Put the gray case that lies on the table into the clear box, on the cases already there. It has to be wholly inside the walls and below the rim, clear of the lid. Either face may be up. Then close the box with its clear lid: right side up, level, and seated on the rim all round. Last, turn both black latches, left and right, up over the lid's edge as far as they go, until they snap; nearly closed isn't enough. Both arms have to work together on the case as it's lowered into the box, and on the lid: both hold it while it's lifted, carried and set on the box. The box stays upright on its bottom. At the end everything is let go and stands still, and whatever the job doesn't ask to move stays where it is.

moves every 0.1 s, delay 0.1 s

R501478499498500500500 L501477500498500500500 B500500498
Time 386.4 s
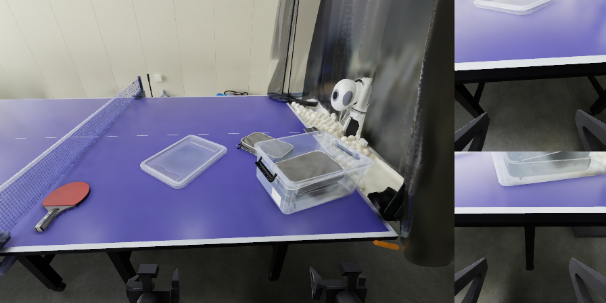C534 R572658328497535594600502503089e570649169 L449659326499537593600503500089e457649168 E500533

R503454500496501499500 L503454500497500499500
R504435501498501499500 L503434501498500499500
R506431503499501499500 L503433502498500498500
R506435503497501499500 L504435503497500498500
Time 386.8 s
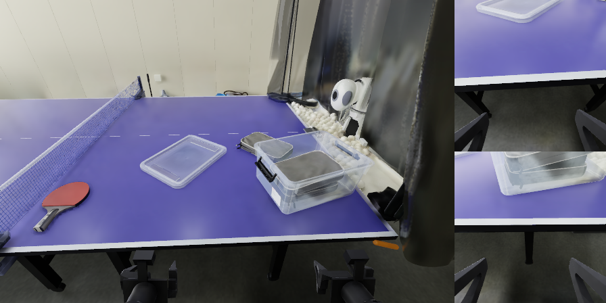C534 R573640326498543590600501502089e572650174 L450640325499544590600503500089e455650173 E500533

R504437503496501499500e593501543 L503437503498500499500
R502456505500500500500e596496531 L503457504e404494530
R501456513497499498500e643482558 L504458512497502501500e354480555
R498446523494499497500e656471591 L504447522493502502500e341469588
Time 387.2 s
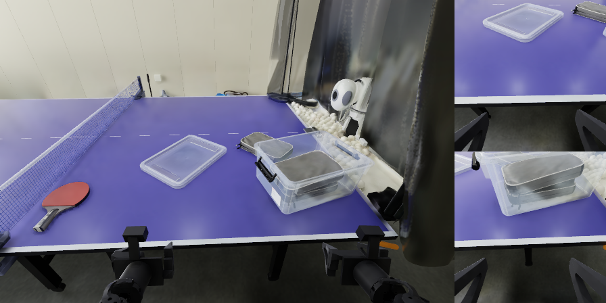C534 R574627327500545589600502499089e583652185 L449627327498544590600499503089e445653184 E500533

R494434541493499497500e651464626 L506435540493502501500e345461623
R495440537493499496500e637461618 L505442536493502502500e359458614
R494436548491499495500e614451628 L503438547490502504500e374444625
R495440553490499494500e591443622 L501442553489501505500e391432620
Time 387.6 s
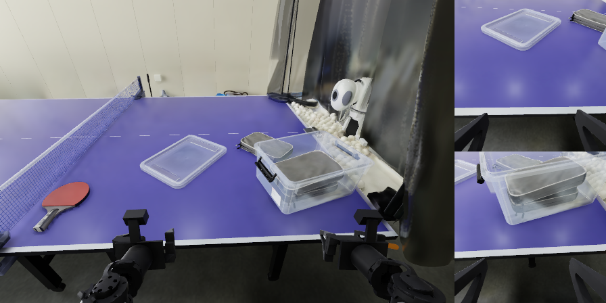C534 R571618334497545589600506500089e602649199 L452617333500544590600495502089e425649197 E500533

R495443558490500494500e569438615 L498444558489501506500e407423614
R497449560491501494500e550438604 L495450559490500506500e421420603
R499460554492501494500e538451587 L493463552491500505500e433430588
R499468550494501495500e525456573 L492471549493499505500e442432574
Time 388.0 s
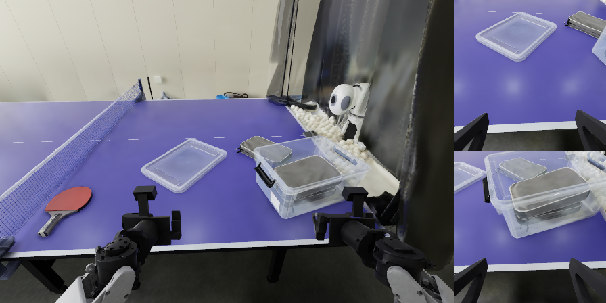C534 R568615345497551586600503501089e614647219 L454613344502549587600496500089e408644217 E500533

R500474545495501496500e517468562 L491478544494499504500e455447563
R500478538497501497500e507471546 L491482538496498504500e464449547
R500480528e503480532 L493483529498499502500e471458536
R501482517 L494484520e480472525
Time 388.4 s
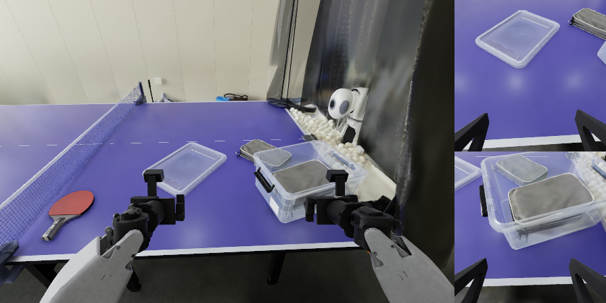C534 R567613358500555584600500501089e618642234 L453613356500554584600499500089e397634232 E500533

R500489510 L495487512
R498493508 L499494507499500501500
R499491508 L504498505e494480505
R500487508499500500500 L503494506
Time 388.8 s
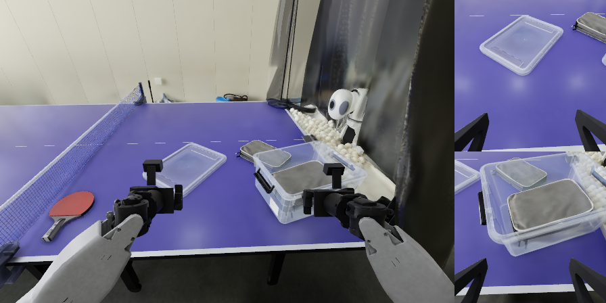C534 R567614360500556583600499500089e618641238 L451612360499554584600500501089e393630237 E500533

R499487508 L499489507
R500491506 L497491506e490484507
R501493504 L500497502e491485504
R500495502 L499498500
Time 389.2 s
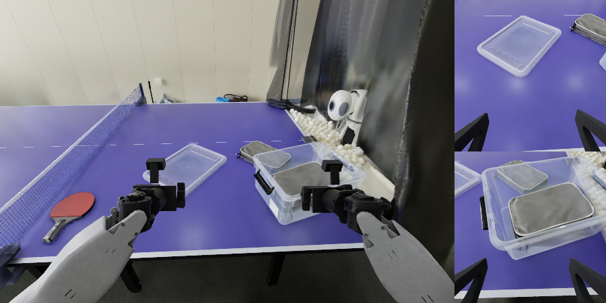C534 R566613362499555583600500501089e618640241 L453611362500555584600500500089e391627240 E500533

R500495502 L498497500
R501494501
R501494501
R501494501
R500494501
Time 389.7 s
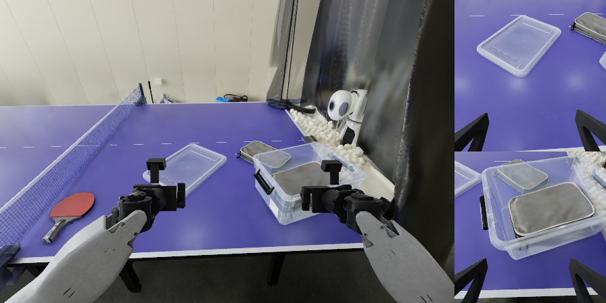C534 R566613362499556583600500501089e618640241 L452611362500555584600500500089e390626240 E500533

R500495501
R500495500e498499500 L499497500e500497501
R499497500e498503501 L500498500e501501503
Re498504501 Le501503503
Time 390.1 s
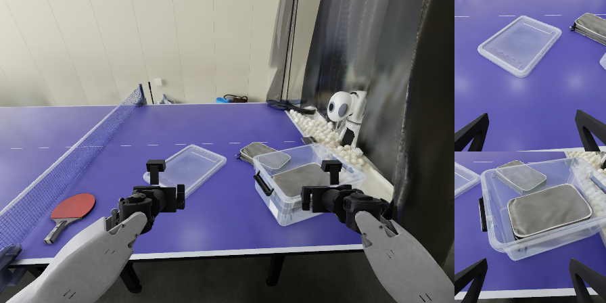C534 R567614363500556583600499501089e618640241 L452613362499555584600500501089e389626239 E500533

Re498504501 Le501504503
Re499504501 Le501503503
B505503497
B509505495
B513508493
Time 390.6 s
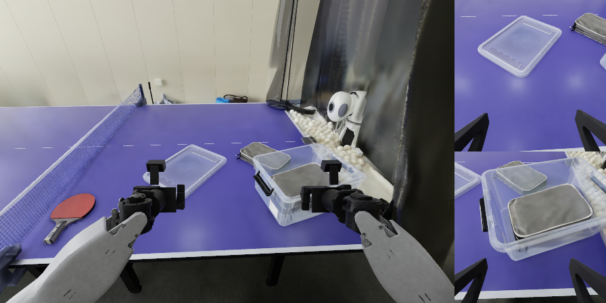C534 R566614363500556583600499501089e617640241 L452613362499555584600500501089e389626240 E500533

L500498500 B516509493
L500498500 B517510493
L500498501 B518510492
L500498501 B518510492
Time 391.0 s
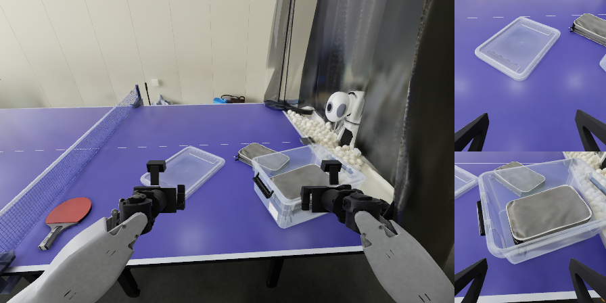C534 R566614363500556583600499501089e618641241 L452613362499555584600500501089e389626239 E500533

L500497500 B518510492
L500498500 B517510492
L500498500 B517510493
L501498500 B517510493
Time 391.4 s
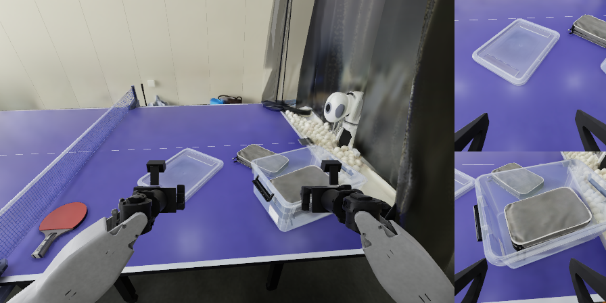C534 R566614363500556583600499500089e618641241 L452613362499555584600500501089e389626239 E500533

R500498500 L500498500 B517510492
L500498500 B518510492
L500498500 B518510492
L500498500 B518510493
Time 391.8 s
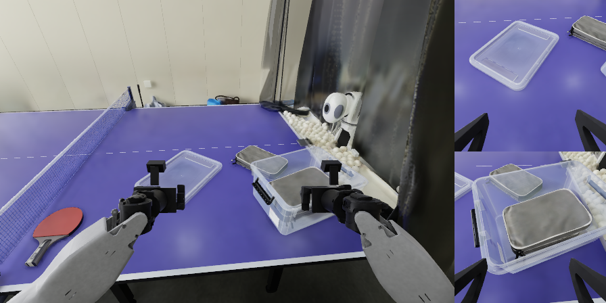C534 R566614363500556583600499500089e618641241 L452613362499555584600500501089e389626239 E500533

R500498500 L500498500 B517510493
R500498500 L500498500 B517510492
B517510492
B517510492
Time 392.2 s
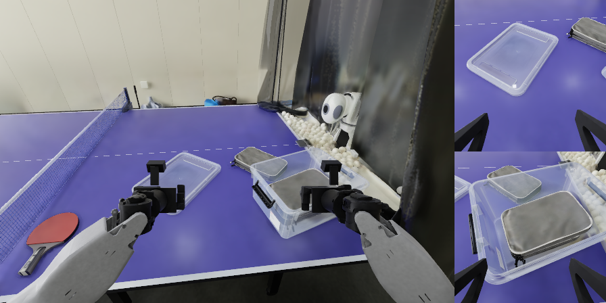C534 R566614363500556583600499500089e618641241 L452613362499555584600500501089e389626239 E500533

B518510492
B518510493
R500498500 B518510493
B517510493
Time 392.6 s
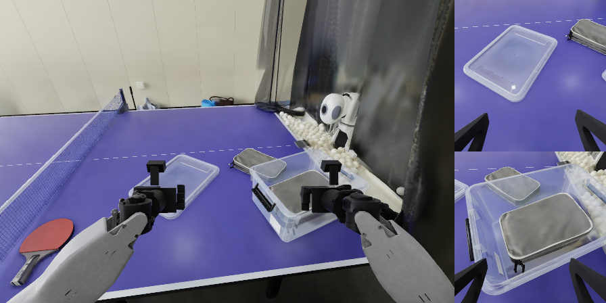C534 R566614363500556583600499500089e618641241 L452613362499555584600500501089e389626239 E500533

B517510492
B517510492
B517510492
B517510492
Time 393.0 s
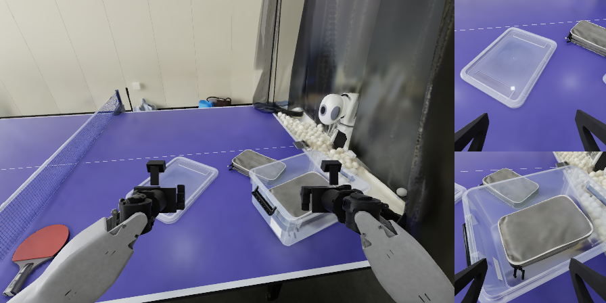C534 R566614363500556583600499500089e618641241 L452613362499555584600500501089e389626239 E500533

B517510493
B518510493
B518510492
B518510492
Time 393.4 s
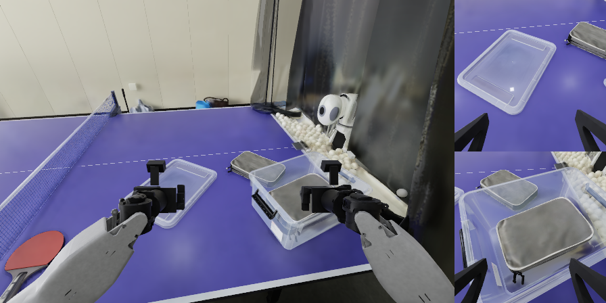C534 R566614363500556583600499500089e618641241 L452613362499555584600500501089e389626239 E500533

B518510492
B517510493
B517510493
R500498500 B517510493
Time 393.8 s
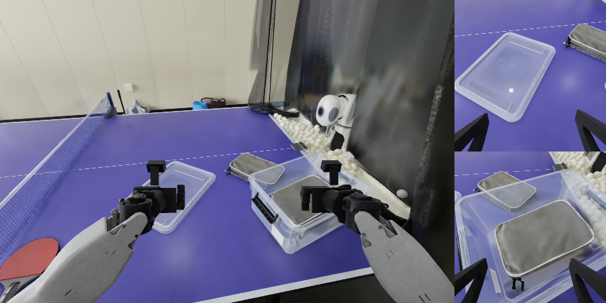C534 R566614363500556583600499500089e618641241 L452613362499555584600500501089e389626239 E500533

B517510492
B517510492
L500498500 B517510492
B517510492
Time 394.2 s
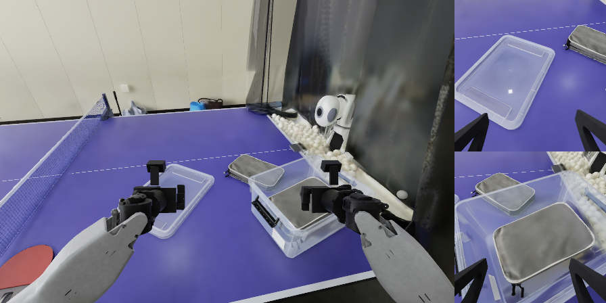C534 R566614363500556583600499500089e618641241 L452613362499555584600500501089e389626239 E500533

B518510493
B518510493
B518510493
B517511492
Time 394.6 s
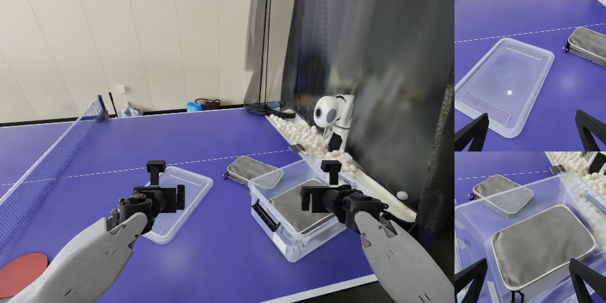C534 R566614363500556583600499500089e618641241 L452613362499555584600500501089e389626239 E500533

B517511492
R500498500 B517511492
B517510492
B518510493
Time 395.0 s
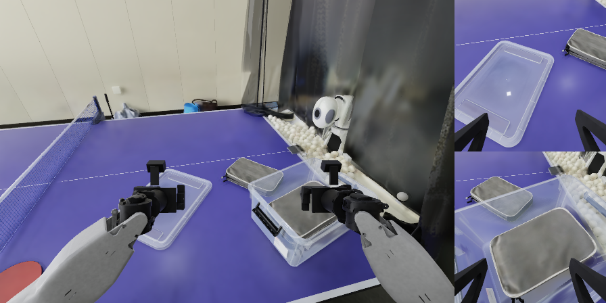C534 R566614363500556583600499500089e618641241 L452613362499555584600500501089e389626239 E500533

B517510493
B517510493
R500498500 B517510492
B517510492
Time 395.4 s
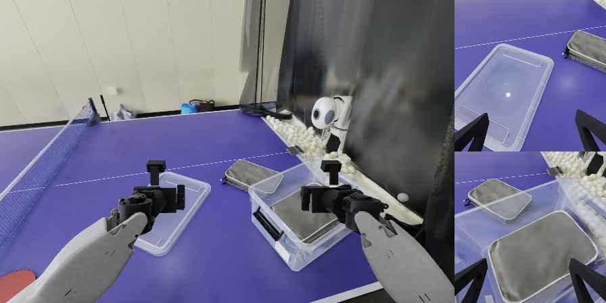C534 R566614363500556583600499500089e618641241 L452613362499555584600500501089e389626239 E500533

B518510492
B518510492
R500498500 B518510493
B517510493
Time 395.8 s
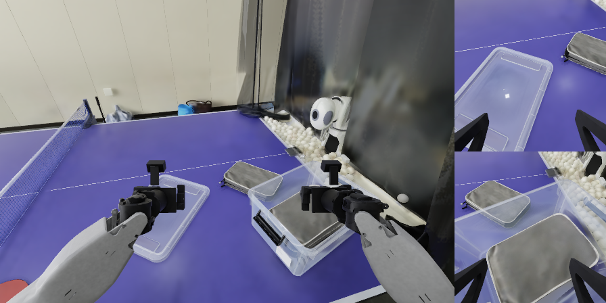C534 R566614363500556583600499500089e618641241 L452613362499555584600500501089e389626239 E500533

B517510493
B517510492
R500498500 B517510492
B517511492
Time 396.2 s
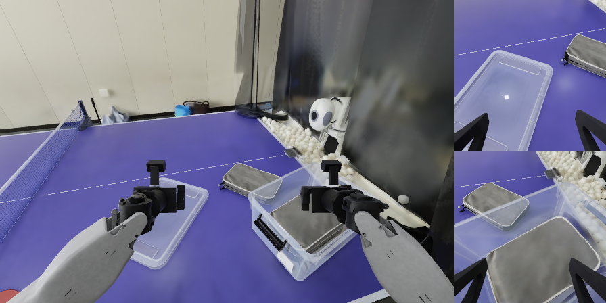C534 R566614363500556583600499500089e618641241 L452613362499555584600500501089e389626239 E500533

B517511492
B517511493
B517510493
B518510493
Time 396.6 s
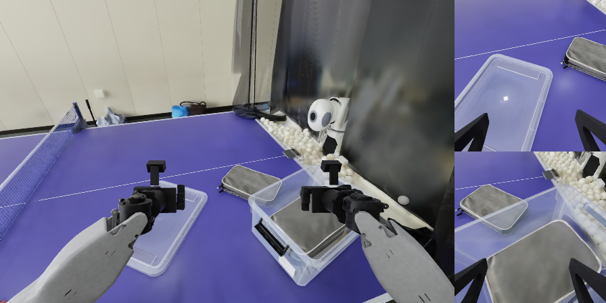C534 R566614363500556583600499500089e618641241 L452613362499555584600500501089e389626239 E500533

B518510492
B518510492
B517510492
B517510493
